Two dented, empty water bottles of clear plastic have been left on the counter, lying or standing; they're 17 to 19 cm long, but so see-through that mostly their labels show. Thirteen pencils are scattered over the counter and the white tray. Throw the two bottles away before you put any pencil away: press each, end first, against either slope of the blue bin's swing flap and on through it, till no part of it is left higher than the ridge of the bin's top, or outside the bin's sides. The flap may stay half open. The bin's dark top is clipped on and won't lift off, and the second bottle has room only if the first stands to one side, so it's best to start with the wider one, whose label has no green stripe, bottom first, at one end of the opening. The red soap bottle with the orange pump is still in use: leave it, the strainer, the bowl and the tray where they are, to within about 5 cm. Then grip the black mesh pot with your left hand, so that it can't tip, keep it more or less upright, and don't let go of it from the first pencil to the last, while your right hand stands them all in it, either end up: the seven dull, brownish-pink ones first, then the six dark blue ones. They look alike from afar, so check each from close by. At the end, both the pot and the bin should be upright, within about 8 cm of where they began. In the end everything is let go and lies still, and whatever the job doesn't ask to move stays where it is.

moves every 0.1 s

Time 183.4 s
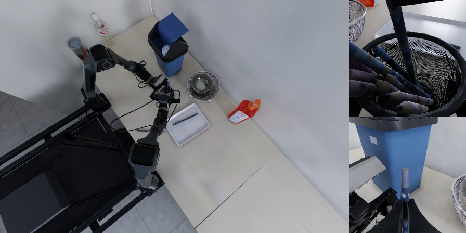C576 R491689342516521597599500484007 L489712339572541444439500421086

R498496502
R498495502
R499495502
R499496502
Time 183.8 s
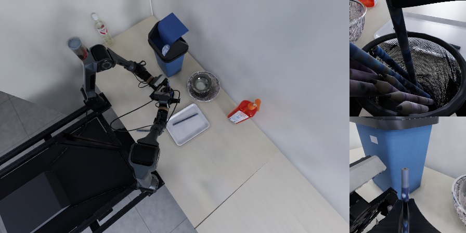C576 R491689342516521597599499484007 L489712339572541444439500421086

R499496502
R500496501
R500496501
R500497501
R500497501
R500497501
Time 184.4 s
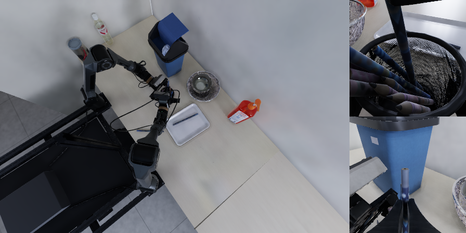C576 R491689342515520597599499484007 L489712339572541444439500421086

hold
hold
hold
hold
R500500500500500501520
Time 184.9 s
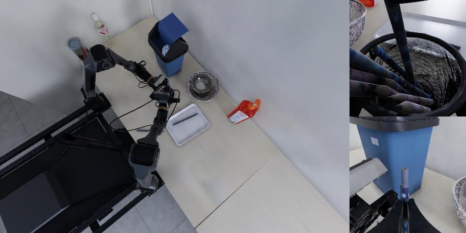C576 R491689343515520597599499484009 L489712339572541444439500421086

R500500500500500501520
R500499500500500500514
R500500500
hold
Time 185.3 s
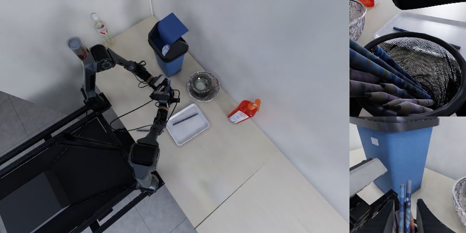C576 R491688343515520597599499484025 L489712339572541444439500421086

hold
R499499494498501504500
R498497488497501507500
R495499476493503513500
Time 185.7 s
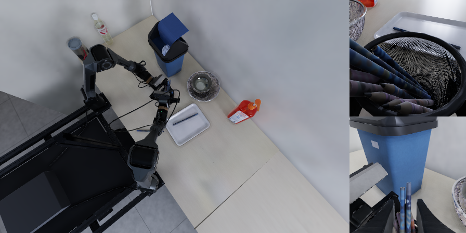C576 R491686341516522596599503484025 L489712339572541444439500421086

R493504466490504518500
R491511460487505521500
R490515459486506523500
R489519459485507523500
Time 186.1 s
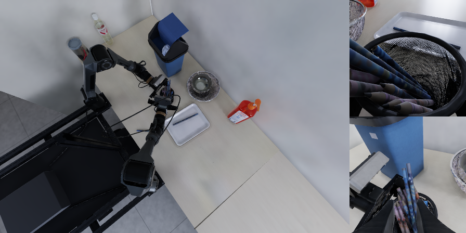C576 R488686329515536592595522477025 L489712339572541444439500421086

R489521460485507523500
R489523461484508522500
R489524462484509521500
R488525463484509520500
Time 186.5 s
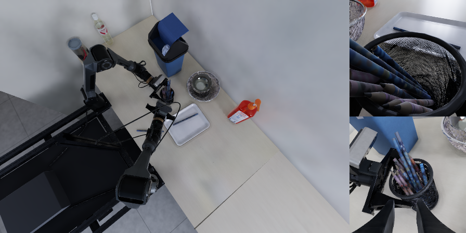C576 R484690318512552584585539463025 L489712339572541444439500421086

R489525463483510520500
R490526464483511519500
R490526465482512519500
R489527466482512517500
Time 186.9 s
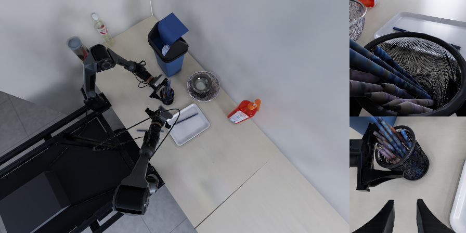C576 R481696307509568573570548447025 L489712339572541444439500421086

R489526467482513517500
R490526468482513516500
R491526468481513514500
R492525471481513513500
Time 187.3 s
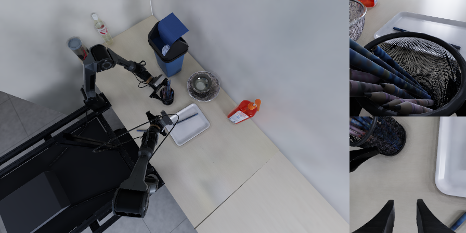C576 R477703298506581558552547428025 L489712339572541444439500421086

R492523473481515512500
R493521476481515511500
R494521478480515510500
R495523478479515509500
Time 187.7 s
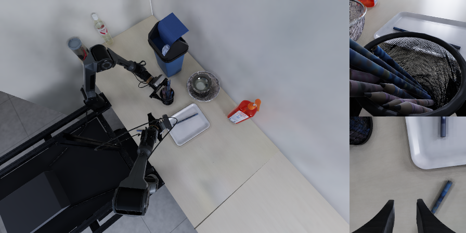C576 R475707291504591541533538413025 L489712339572541444439500421086

R494523479479515508500
R496519484484511506500
R496517486485511504500
R497516488485510504500
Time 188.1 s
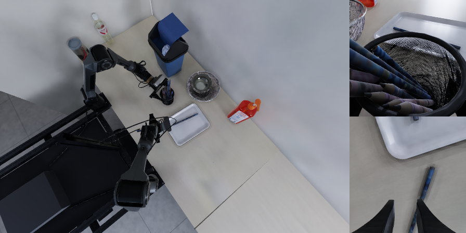C576 R473711287502597526519525405025 L489712339572541444439500421086

R497516488485511504500
R499513490488507502500
R499513490489507502500
R499513491488508502500
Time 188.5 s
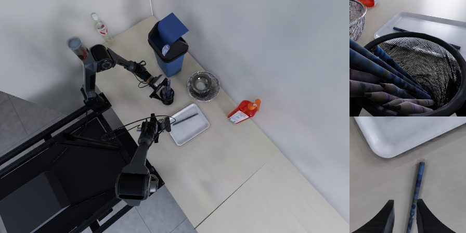C576 R473714286501599516510516402025 L489712339572541444439500421086

R499515490486510502500
R499513490488508501500
R498511491489508501500
R499511492489507501500
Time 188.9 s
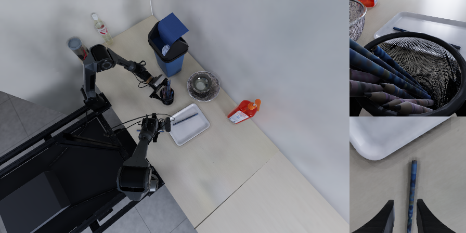C576 R472716285500600507501507400025 L489712339572541444439500421086

R500509493491505501500
R500508493493503501500
R500507493495502500500
R500507493496501500500
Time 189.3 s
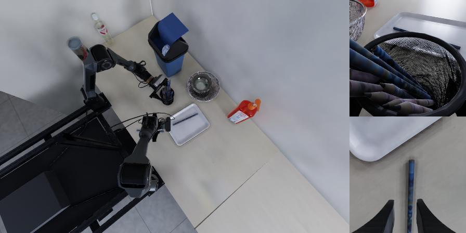C576 R472716285500600503498503400025 L489712339572541444439500421086

R501506494496501500500
R501506493496501500500
R500505494496501500500
R501504496
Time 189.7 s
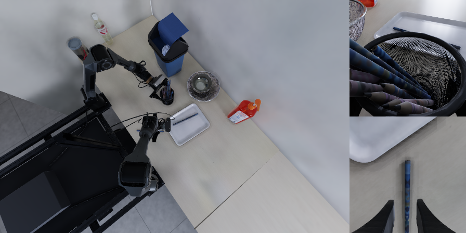C576 R472717284500600501497501400025 L489712339572541444439500421086

R501502498
hold
hold
hold
R500510501
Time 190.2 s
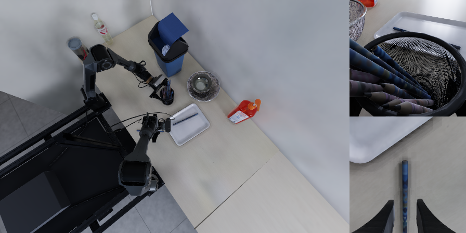C576 R472718283500600499497499400025 L489712339572541444439500421086

R500520501
R500526502
R500529501
R500522500501499500489
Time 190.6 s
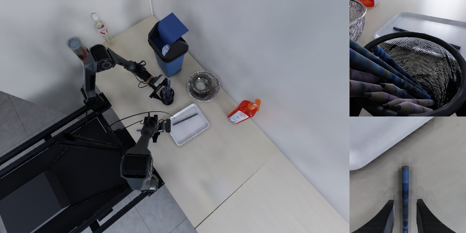C576 R472725284500600498497498400023 L489712339572541444439500421086

R501515499501499500489
R501507499501499500494
R500504498
R500503498
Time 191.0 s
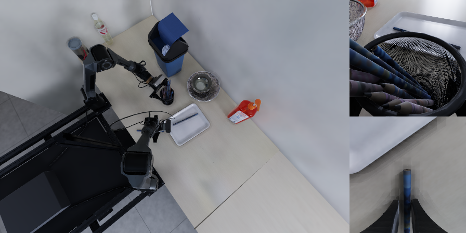C576 R472728284500600499497499400015 L489712339572541444439500421086

R500502498
R500502498
R500502498
R500502498500499500485
R500502499500500500485
R500502497500500500494
